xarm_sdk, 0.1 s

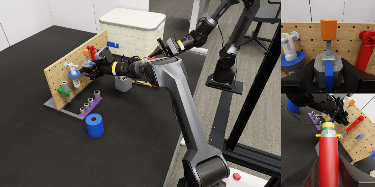R 311 -172 144, 75 51 -41, 66 -54 52, 38. L 549 -15 149, 99 -1 -17, -1 -100 0, 46. Camera 50 620 639, 29 -71 -64, -93 -38 1
right.set_servo_cartesian([311.3, -171.6, 143.9, 128.5, -48.3, 93.7])
right.set_gripper_position(320)
left.set_servo_cartesian([549.1, -14.9, 148.6, 178.8, -80.1, 0.5])
left.set_gripper_position(391)

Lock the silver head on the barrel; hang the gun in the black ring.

right.set_servo_cartesian([317.6, -165.5, 148.1, 127.3, -48.9, 94.1])
right.set_gripper_position(0)
left.set_servo_cartesian([551.4, -14.0, 186.6, 173.0, -79.3, 2.3])
left.set_gripper_position(7)
